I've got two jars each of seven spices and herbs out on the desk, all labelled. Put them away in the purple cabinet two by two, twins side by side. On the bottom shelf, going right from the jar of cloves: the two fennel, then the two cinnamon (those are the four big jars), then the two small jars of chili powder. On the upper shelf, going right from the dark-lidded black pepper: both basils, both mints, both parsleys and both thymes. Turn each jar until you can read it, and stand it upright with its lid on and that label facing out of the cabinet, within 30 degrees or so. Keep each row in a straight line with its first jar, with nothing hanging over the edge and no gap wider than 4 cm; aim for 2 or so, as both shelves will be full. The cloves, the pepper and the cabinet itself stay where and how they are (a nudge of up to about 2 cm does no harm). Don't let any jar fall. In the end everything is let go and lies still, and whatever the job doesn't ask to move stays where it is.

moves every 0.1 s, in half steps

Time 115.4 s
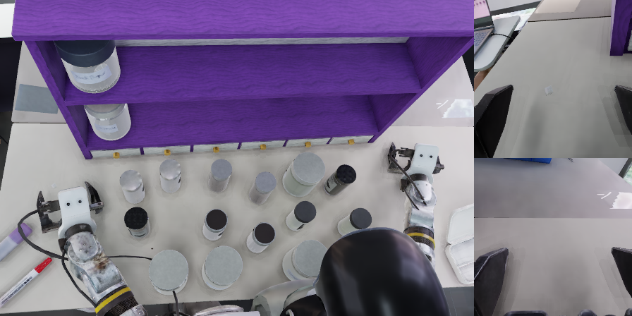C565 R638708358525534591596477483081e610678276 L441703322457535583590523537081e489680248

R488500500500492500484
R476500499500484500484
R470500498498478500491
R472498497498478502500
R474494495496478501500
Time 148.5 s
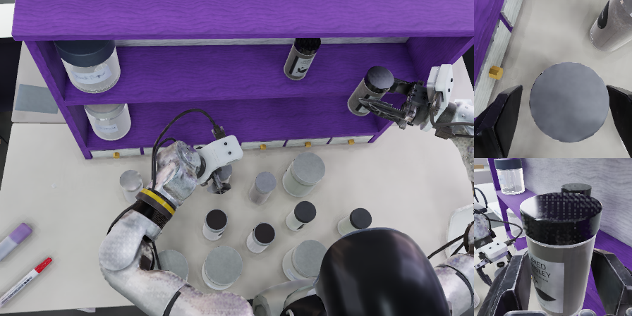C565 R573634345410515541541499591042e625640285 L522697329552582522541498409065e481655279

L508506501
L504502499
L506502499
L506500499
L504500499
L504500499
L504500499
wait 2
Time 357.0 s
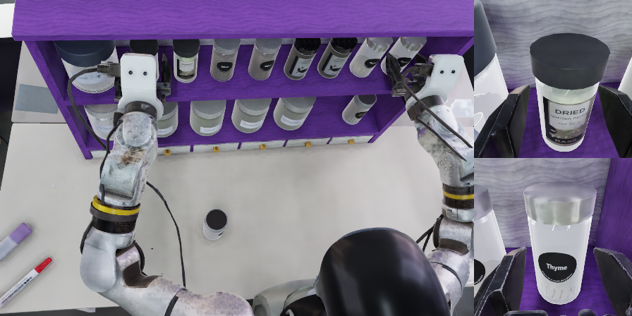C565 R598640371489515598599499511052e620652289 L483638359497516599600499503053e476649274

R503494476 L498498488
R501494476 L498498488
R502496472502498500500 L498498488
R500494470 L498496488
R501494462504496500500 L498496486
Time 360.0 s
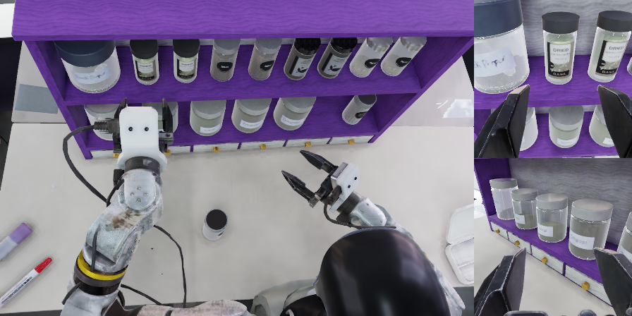C565 R550672326424510564564498577052e618675266 L485636336494517598600499506053e471651258

R459540461491480495500 L496506483
R459540457491480493500 L496504485498504502500
R454544450489476489500 L496504487498508500500
R448548445490474487500 L496504485498508500500
R447552439489474491500 L494498487502504500500
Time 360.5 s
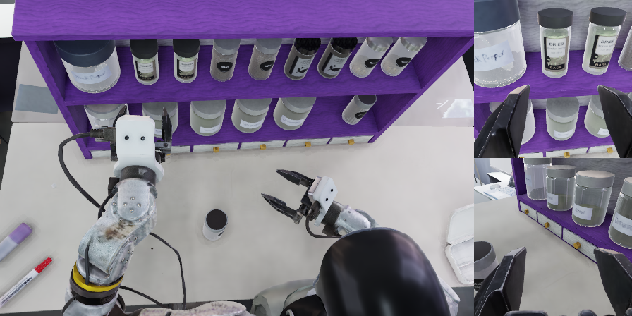C565 R541679317416518550551497586052e616677267 L485636332499518598600498501053e471653256

R450556435493474495500 L491494489
R452554435494476497500 L493494489
R462540447496480500500 L493498491500498502500
R466534451496484501500 L495500493e502506502
R471530456498486504500 L495500495500496500500
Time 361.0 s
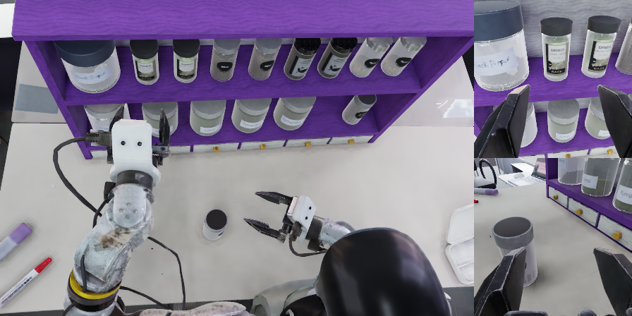C565 R533688308410521538539498592052e613679266 L485633331499514599600499501053e471654255

R471528456498486504500 L494502497
R477524461498488504500 L494504497
R478518465498490504500 L494504497
R482516467496492503500 L494502497
R484514470496492503500 L494502499
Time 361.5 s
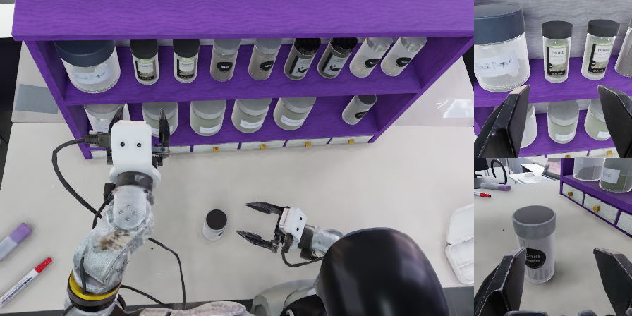C565 R530692304408520534534497594052e611680264 L485633330499514599600499502053e471654256

R483512472496492503500 L494504499498496502500
R483512472496492503500 L494504499
R483512472496492503500 L494506499
R487508474496494503500 L496506500
R491504479496494503500 L496506500
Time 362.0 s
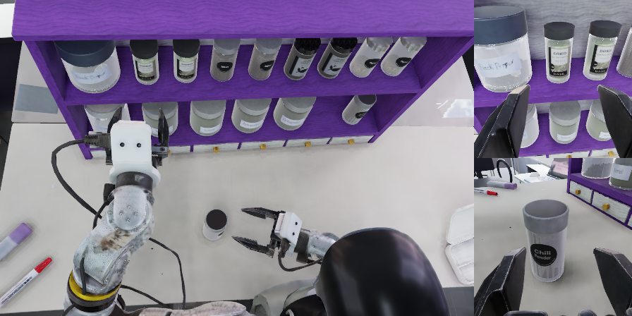C565 R528694301407519531531497595052e610681264 L484632330497514599600499503053e471654256

R492502481496496501500 L496504500
R492502483 L498504500
R492500483
R492500483496496503500
R494500485
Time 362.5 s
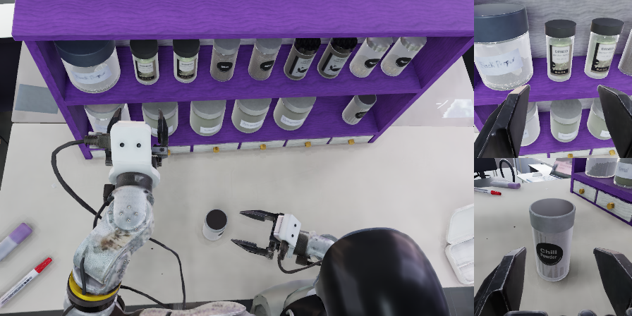C565 R527694300406519530530498595053e610681264 L484633330497515599600499503053e471654256

R497500492
R499500496
hold
hold
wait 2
R490502503500500500513
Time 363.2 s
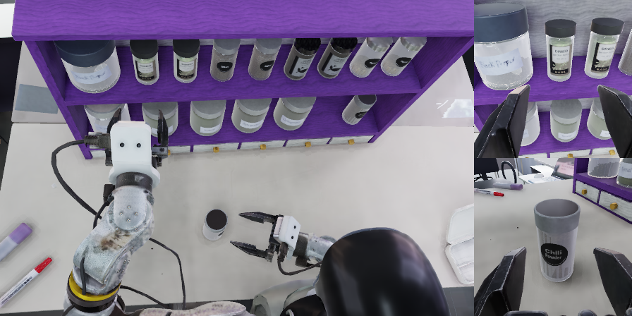C565 R527694299406518529529499596055e609682264 L484633330497515599600499503053e471654256

R481506506500500500513
R468512510500500498507
R464520512
R467522510
R473522509
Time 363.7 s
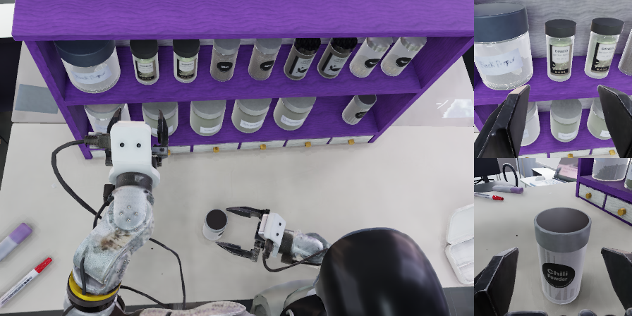C565 R520695300406517528529499596065e604684266 L484633330497515599600499503053e471654256

R479516507
R481512508
R485512506
R485510506
R485508506
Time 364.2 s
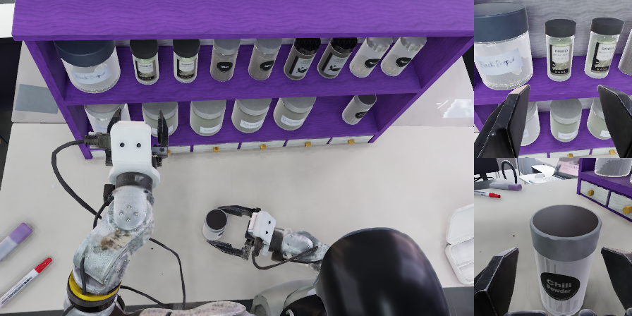C565 R516697302406519528529499596065e600685268 L484633330497515599600499503053e471654256

R485508506
R489506505
R496502501
hold
hold
hold
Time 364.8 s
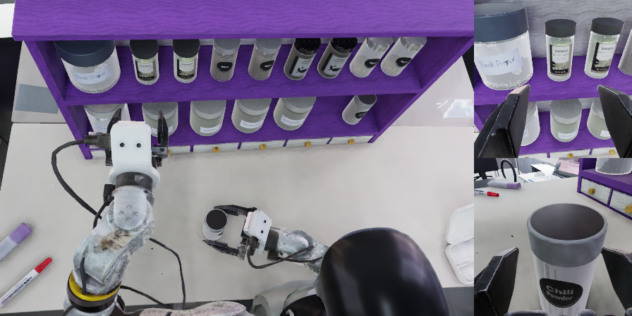C565 R514698302406519528529500596065e598686268 L484633330497515599600499503053e471654256

R498498502502500500460
R500498502502500500460
R500498502500500500460
R500498502500500500460
R503494506500500500460
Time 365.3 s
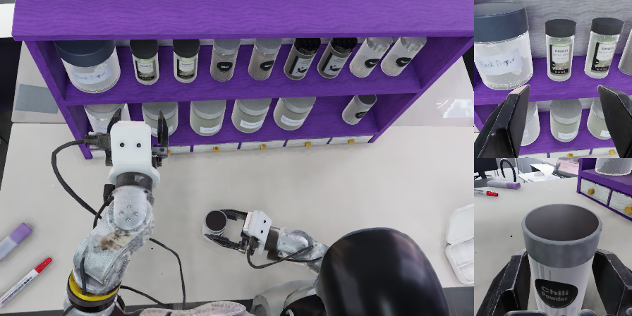C565 R514698302406519529529499596043e598685268 L484633330497515599600499503053e471654256

R508490513500502500460
R515486522500508502490
R519484527500512502490
R535478541501520504490
R552478553500528502490
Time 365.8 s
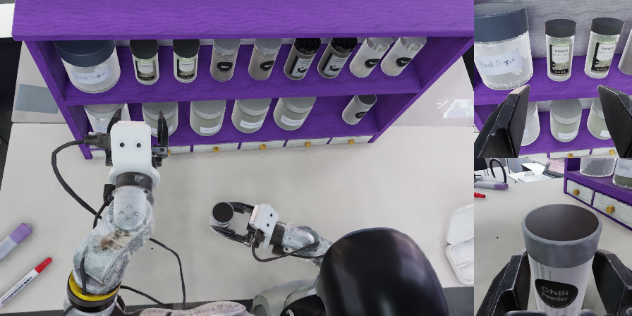C565 R517697306408520534534498594043e600685269 L484633330497515599600499503053e471654256

R545480546500524502490
R545474544500522502490
R549470546501520504490
R555468547501522504490
R545472540500520502490
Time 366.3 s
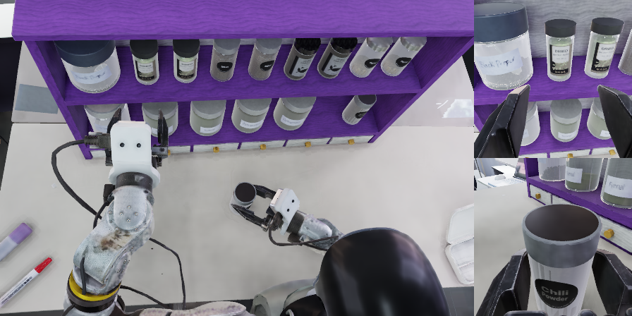C565 R529692317416519550551498586043e605683267 L484633330497515599600499503053e471654256

R538472535500518502490
R531474528500514502490
R527478526500512502490
R522482521502510502490
R518486518502510502490
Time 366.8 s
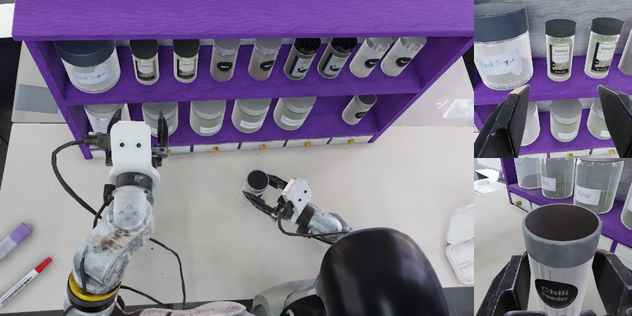C565 R534688322420519557558499581043e607683267 L484633330497515599600499503053e471654256

R516486516502508502490
R516486514500508500490
R518486514500508500490
R516486514502508500490
R513488512502506502490
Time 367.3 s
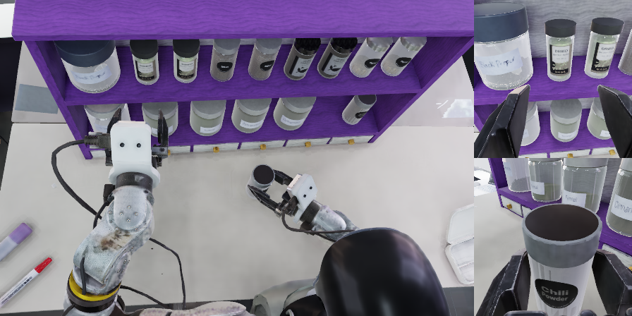C565 R536686324423519561562499578043e607682267 L484633330497515599600499503053e471654256

R507492509
R505494505
R505496505
R505496505
R505496505
R504496502
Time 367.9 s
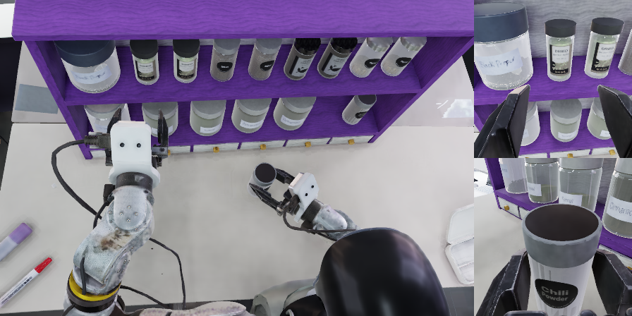C565 R537686325424519562563499578043e607682267 L484633330497515599600499503053e471654256

R502498502
hold
hold
hold
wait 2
R516492514500506498490
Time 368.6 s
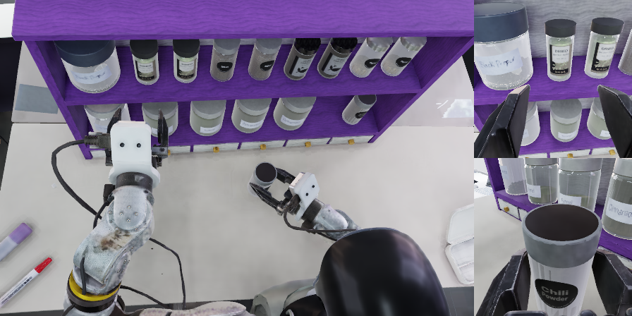C565 R537685325424518562563499577043e608682267 L484633330497515599600499503053e471654256

R531482528500514498490
R547474544500518500490
R552468551500520502490
R552474549500520500490
R555476547500518500490
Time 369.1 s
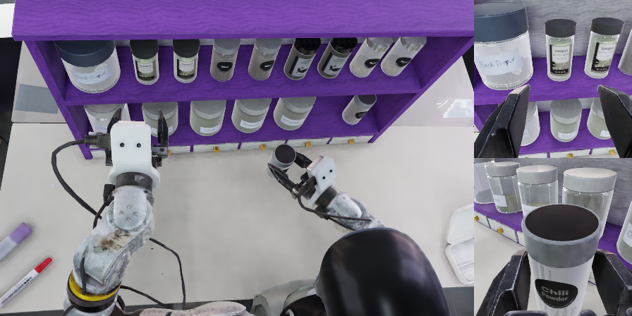C565 R547681334433518572573499568043e610680269 L484633330497515599600499503053e471654256

R560478550500518500490
R566476555500520500490
R549486540498514500490
R551488541498514500490
R557488543498514500490
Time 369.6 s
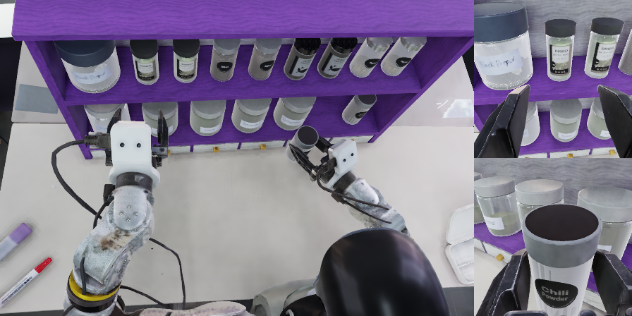C565 R558677343442518579580499559043e612678272 L484633330497515599600499503053e471654256

R568486553500518500490
R554490539500514500490
R551492545500514500490
R554488553502516500490
R564486565502520500490
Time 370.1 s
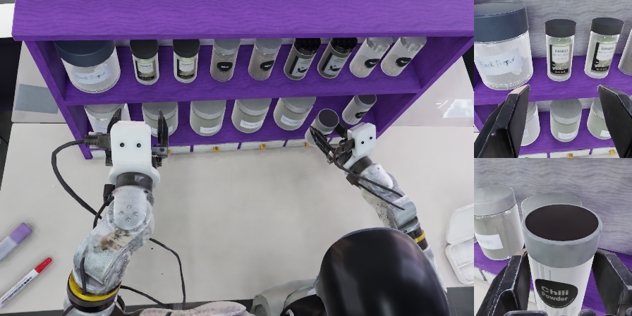C565 R570675353451519585587500550043e613676275 L484633330497515599600499503053e471654256

R551492547500516500490
R543506546500522498490
R538514547500528498490
R537512545502528498490
R521516539502524498490
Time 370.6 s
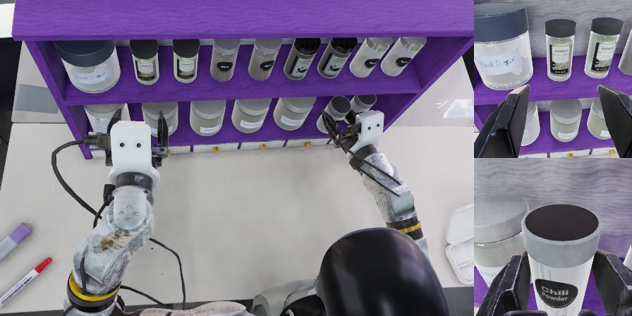C565 R577678363465519592594501535043e610676279 L484633330497515599600499503053e471654256

R510514535502520498490
R502510534502518498490
R504508529500516496490
R501504520500512496490
R502506514502508496490
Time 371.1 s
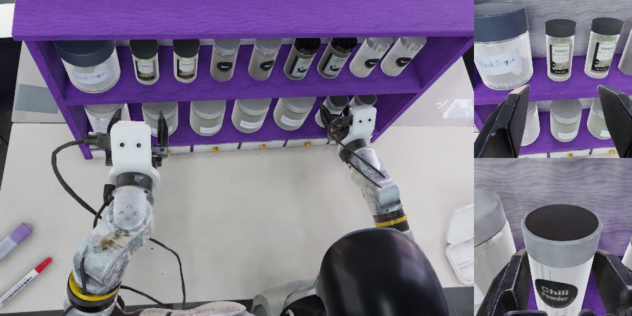C565 R578681368477520595597500524043e605677282 L484633330497515599600499503053e471654256

R498506514
R498506514502504498490
R498504514502504498490
R497502512
R497500508
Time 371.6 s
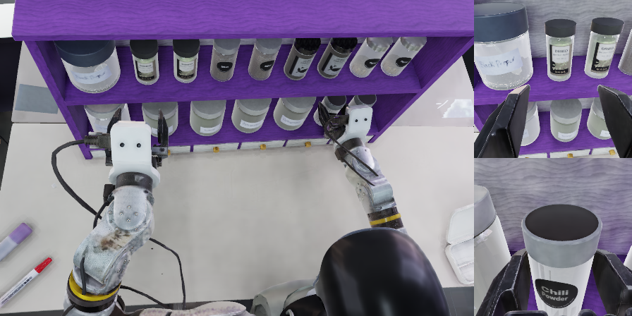C565 R578683370479519596598500521043e603678283 L484633330497515599600499503053e471654256

R497500506
R498500504
hold
hold
hold
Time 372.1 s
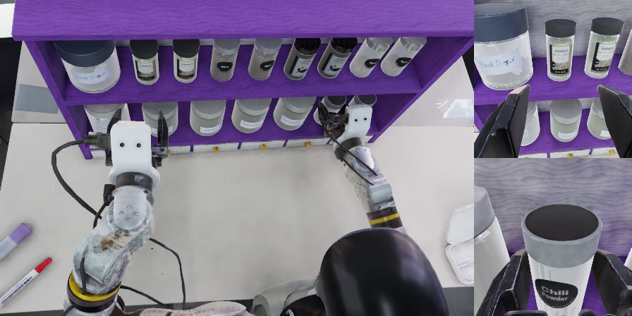C565 R578683371480518596598500521043e603678283 L484633330497515599600499503053e471654256

hold
hold
hold
hold
R500498500500502500514
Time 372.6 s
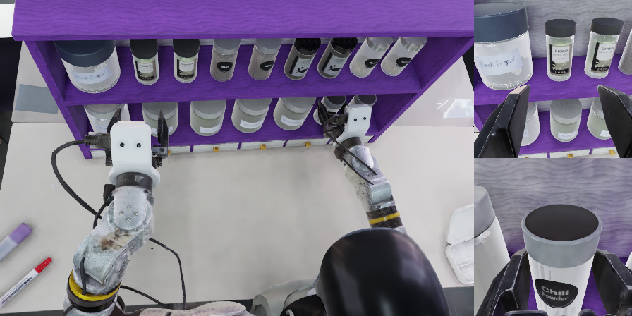C565 R578683371480519596598499521043e603678283 L484633330497515599600499503053e471654256

R500498498500502500512
R498498498500500500510
hold
R503500494
R503500490
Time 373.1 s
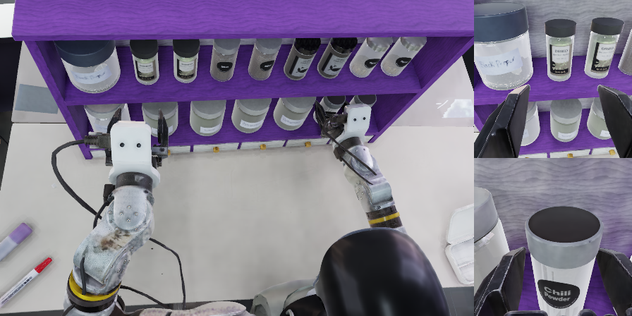C565 R577683370480519596598499521054e603678283 L484633330497515599600499503053e471654256

R506498487
R506496487
R508494485
R508494483
R510492481
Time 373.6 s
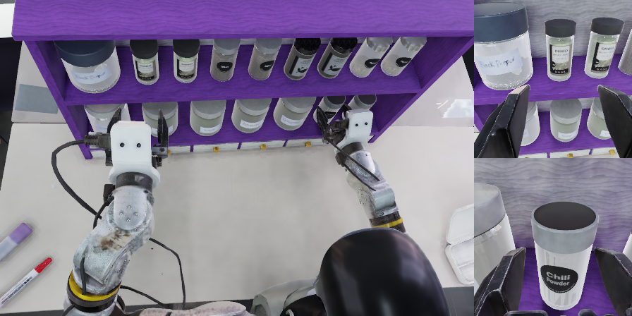C565 R578682367480519596598498521054e605679280 L484633330497515599600499503053e471654256

R508492481
R511490479
R509488475
R512482467
R513476461
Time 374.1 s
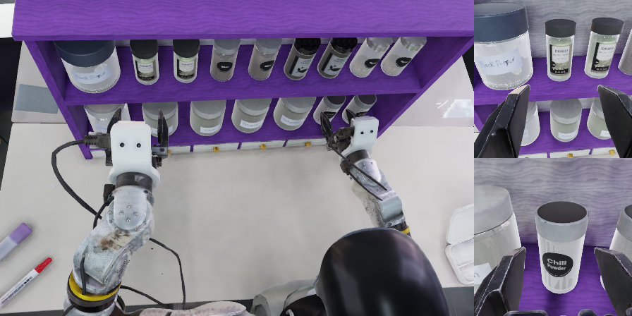C565 R579680361480519596598498521054e607679276 L484633330497515599600499503053e471654256

R514466451
R515460441
R506472452504502502500
R498490469508506503500
R500500488508506503500
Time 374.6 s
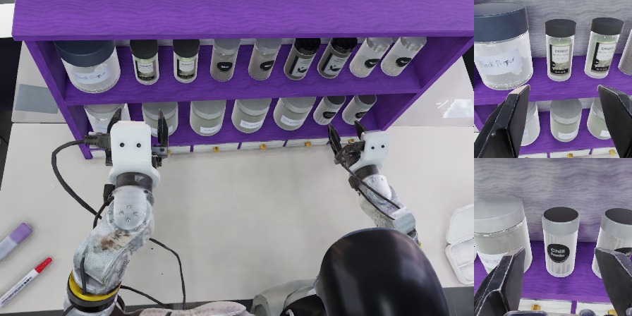C565 R580675352481517597598500520054e610680270 L484633330497515599600499503053e471654256

R499506496506508501500
R498510500504508500500
R496516501504510500500
R498520502504512499500
R498522502504512499500
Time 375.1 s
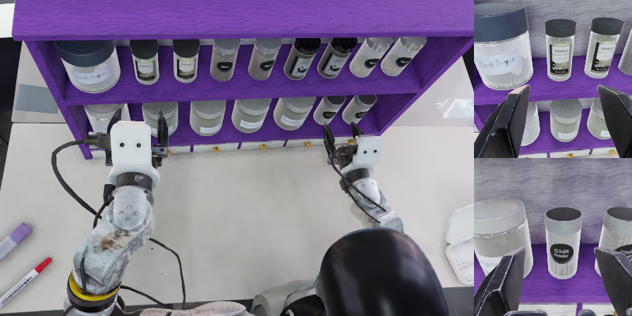C565 R579676353486512598599500514054e607682269 L484633330497515599600499503053e471654256

R502516500502508498500
R502510498
R504508499
R504508499
R504508499
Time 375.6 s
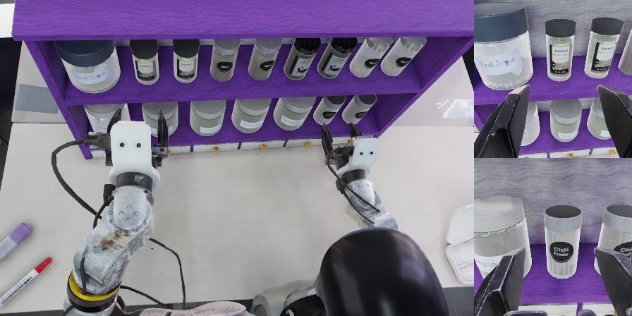C565 R578677353489511599599499512054e606683268 L484633330497515599600499503053e471654256

R504508499
R502506498
hold
hold
hold
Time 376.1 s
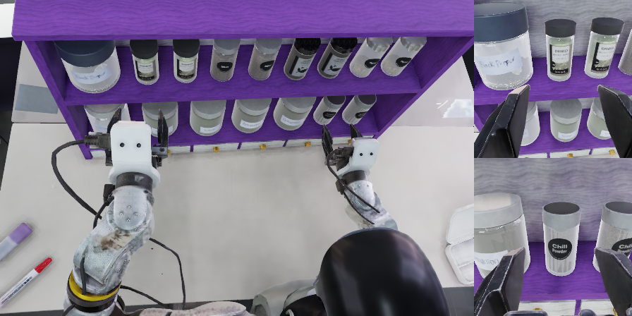C565 R579678353489511599599499511054e606683268 L484633330497515599600499503053e471654256

hold
hold
hold
hold
hold
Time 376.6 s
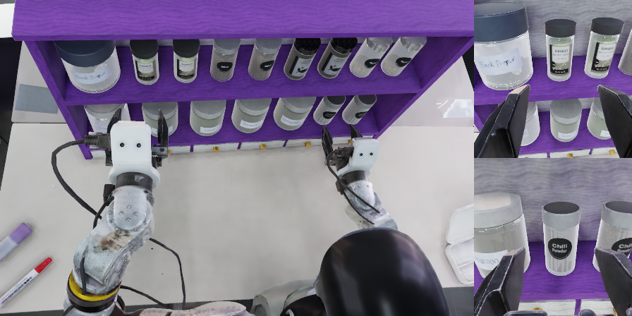C565 R579678353489511599599499511054e606683268 L484633330497515599600499503053e471654256

hold
hold
hold
hold
hold
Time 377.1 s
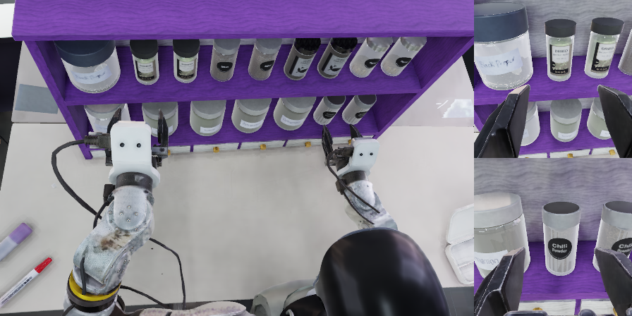C565 R579678353489511599599499511054e606683268 L484633330497515599600499503053e471654256

done
